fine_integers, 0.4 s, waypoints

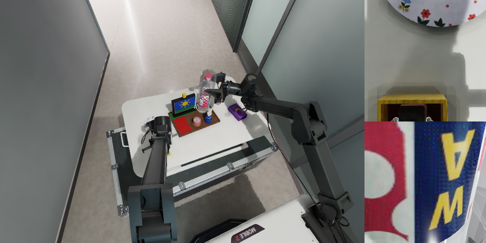R 629 -109 184, 49 86 9, -87 50 -1, 75. L 502 184 23, 46 7 -88, 13 -99 -1, 17. Camera 142 209 709, 52 -20 -83, -37 -93 0
62946,-10883,18446,-7784,13212,8354,7503,50246,18362,2320,-30043,-1971,-7490,1737

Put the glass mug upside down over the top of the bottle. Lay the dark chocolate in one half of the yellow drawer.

62970,-10888,17771,-7716,13340,8400,3454,50273,18354,2335,-30043,-1974,-7515,0
